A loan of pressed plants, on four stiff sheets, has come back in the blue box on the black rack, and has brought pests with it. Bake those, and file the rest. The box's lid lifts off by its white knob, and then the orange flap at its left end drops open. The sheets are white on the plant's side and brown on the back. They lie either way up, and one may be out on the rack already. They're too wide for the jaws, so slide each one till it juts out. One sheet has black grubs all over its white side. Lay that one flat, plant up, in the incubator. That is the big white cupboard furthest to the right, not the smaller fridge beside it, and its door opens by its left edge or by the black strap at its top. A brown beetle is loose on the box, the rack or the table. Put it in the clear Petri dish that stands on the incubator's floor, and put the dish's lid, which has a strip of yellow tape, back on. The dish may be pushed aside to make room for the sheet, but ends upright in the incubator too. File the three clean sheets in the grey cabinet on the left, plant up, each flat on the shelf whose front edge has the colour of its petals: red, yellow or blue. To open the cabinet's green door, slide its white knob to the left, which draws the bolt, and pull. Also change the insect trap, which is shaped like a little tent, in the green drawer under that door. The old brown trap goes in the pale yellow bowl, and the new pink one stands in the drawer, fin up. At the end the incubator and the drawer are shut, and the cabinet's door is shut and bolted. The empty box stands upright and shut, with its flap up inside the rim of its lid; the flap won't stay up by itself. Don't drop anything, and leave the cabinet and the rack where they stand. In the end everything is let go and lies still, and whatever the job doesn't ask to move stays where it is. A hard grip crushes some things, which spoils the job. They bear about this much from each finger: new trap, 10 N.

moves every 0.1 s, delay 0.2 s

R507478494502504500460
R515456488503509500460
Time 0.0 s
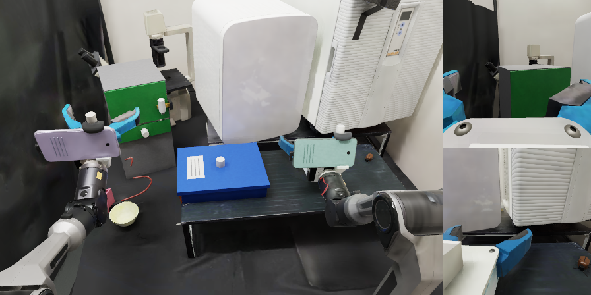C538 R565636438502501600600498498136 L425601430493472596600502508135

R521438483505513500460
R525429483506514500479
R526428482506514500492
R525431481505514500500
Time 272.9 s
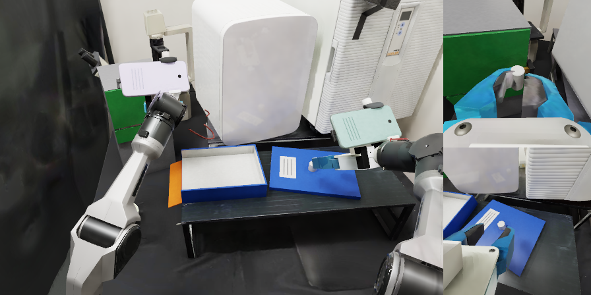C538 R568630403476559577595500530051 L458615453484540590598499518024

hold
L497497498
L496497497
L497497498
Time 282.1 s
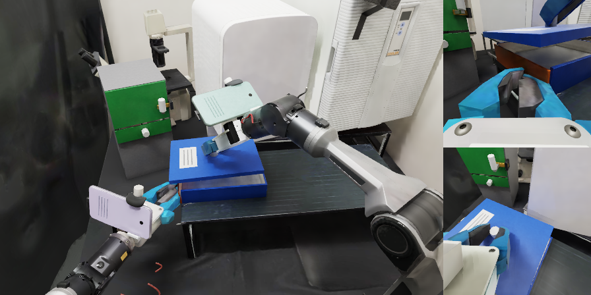C538 R495624411458565564583499555023 L471645398545505589589499455000

hold
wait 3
R498509499501501499490
R495517499501502497490
R495520498501502497490
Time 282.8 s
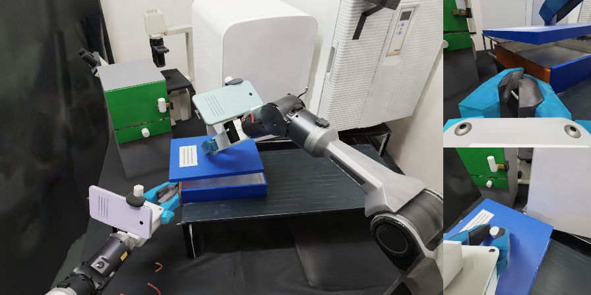C538 R495624412459564565584498555023 L471645398545505589589499455000

R496519497
R498517497
R499515498
R499510497
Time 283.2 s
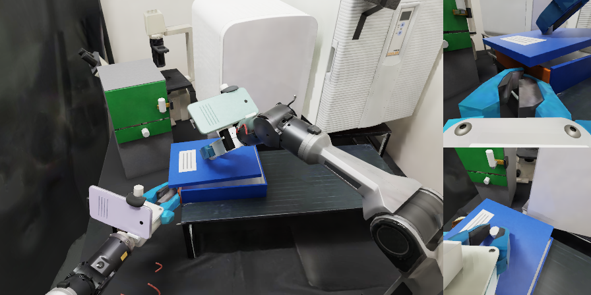C538 R494629412462564567584495554023 L471645398545505589589499455000

R499507497
R500506496
R500506496
R504506493
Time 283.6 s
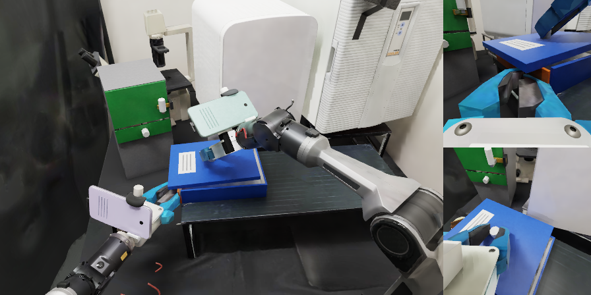C538 R494630413461563567585496553023 L471645398545505589589499455000

R507507491
R510507489
R512506489
R513506489
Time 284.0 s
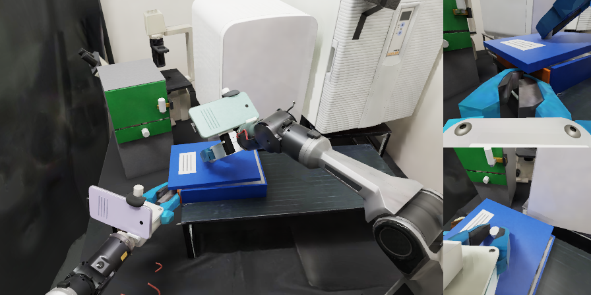C538 R495630411461563567585496553023 L471645398545506589589499455000

R513507488
R513507488
R513507488
R510506491
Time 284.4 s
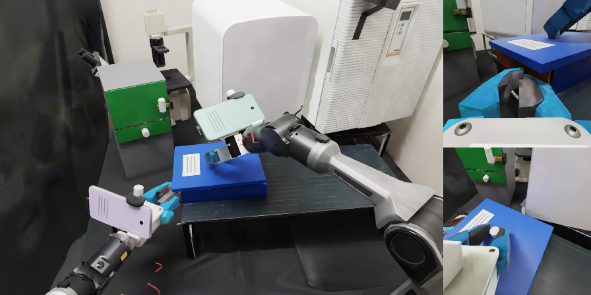C538 R498631409461563567585495553023 L471645398545506589589499455000

R506506492
R503509493498501501490
R503512493499501503490
R502514493500500504490
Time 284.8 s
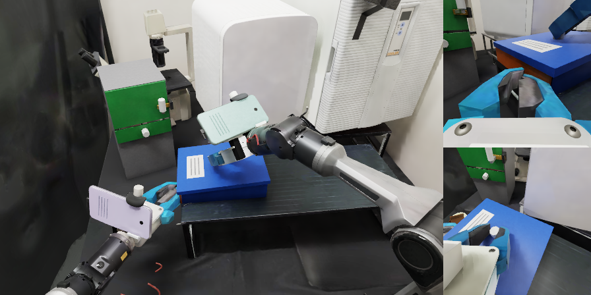C538 R499631409461562568584493554023 L471645398545506589589499455000

R501516493500500504490
R501514493
R501513494
R501513494497500499490
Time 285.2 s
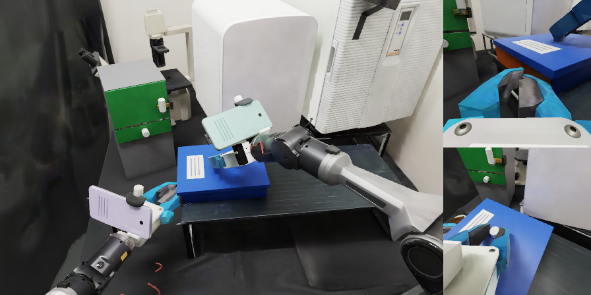C538 R499632409458557571584496553023 L471645398545506589589499455000

R502513493497500499490
R502513493497500499490
R502513493497500498490
R502512494496500498490
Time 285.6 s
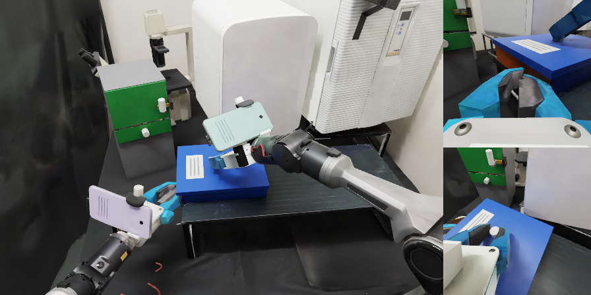C538 R499632409458556571585496553023 L471645398545506589589499455000

R503512495496501498490
R503511495497500498490
R503511495497500498490
R502511495497500498490
R503510496497500498490
R502509496497500498490
R502509496497500498490
R502508497
R502508497498500498528
R502509496497500498528
R503494495498500499518
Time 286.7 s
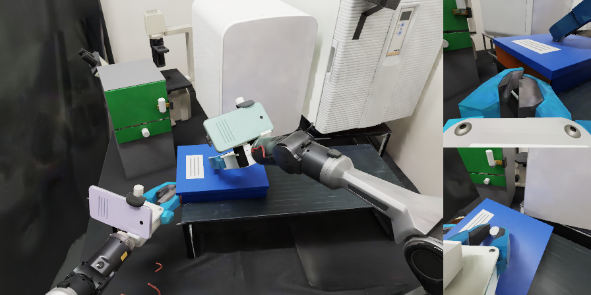C538 R500632408458556571585496553032 L471645398545506589589499455000

R503481493
R504468491 L490500494
R505455492 L481499487
R506441492504499502500 L474498481
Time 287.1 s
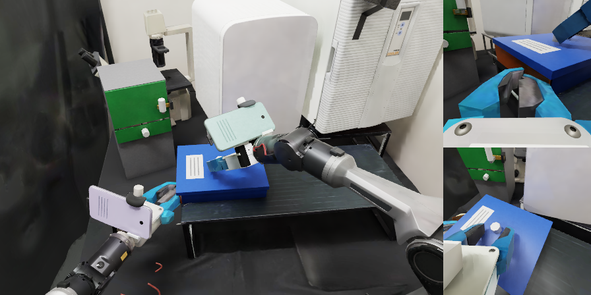C538 R502632404461563567585497553049 L470645398545506589589500455000

R505425492508500505500 L474496478500500500500
R505416491510500507500 L470492477500497500500
R507414489510500507500 L467490475500494500500
R504433497510500507500 L462488474499491499500
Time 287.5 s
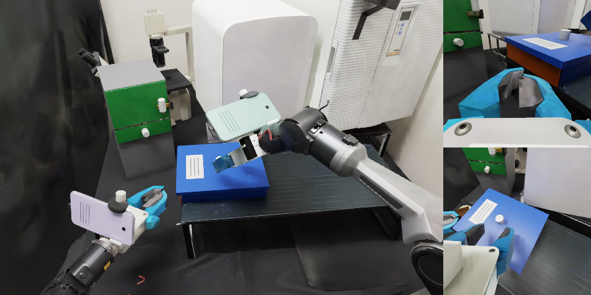C538 R505622397463568564584496553049 L460644392543506590590500457000

R500451504510500506500 L459487473499489499500
R496463509509500506500 L474492482499493499500
R495466511509500506500 L489494491499497499500
R495466513510500506500 L498495497
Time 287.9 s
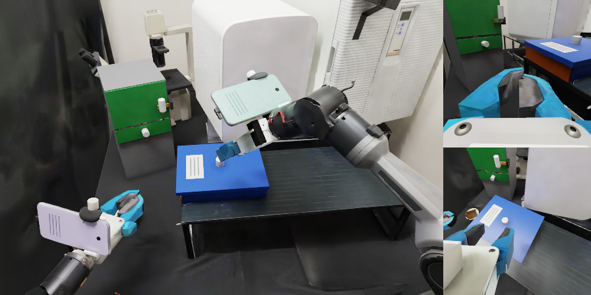C538 R508613393462567564585497553049 L446640385532506595595499468000

R494466514510500507500 L498495499
R494470512509500506500 L497495499
R496476510507500505500 L497495500
R499485506505500503500 L498496500
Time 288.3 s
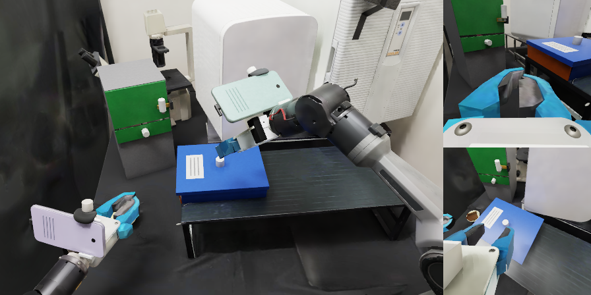C538 R506609395460563566585497553049 L447640384533506594594499467000

R501493503 L499498500
R501498501
hold
R501503500
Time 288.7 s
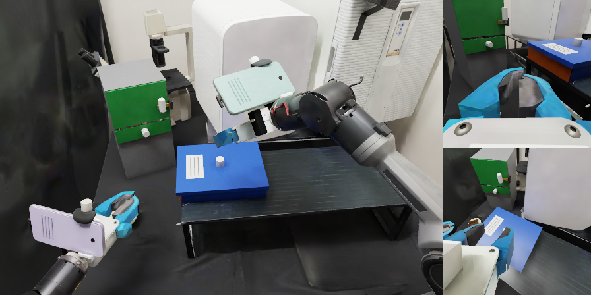C538 R506604396458559569585497553049 L446639384532506594595499468000

R500503499
R500503499
R500503499 L498500500
L498500500
hold
